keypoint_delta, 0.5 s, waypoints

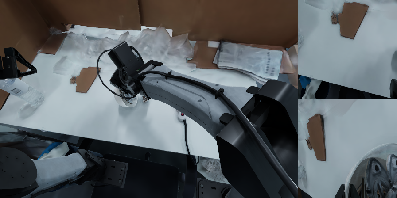R -153 439 292, -55 73 40, 70 67 -26, 6. L -384 255 223, -3 89 46, 100 -2 9, 98. Camera 556, -8 89 45, 100 9 0

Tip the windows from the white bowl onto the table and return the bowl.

R499518505456433506432433505 L500500500
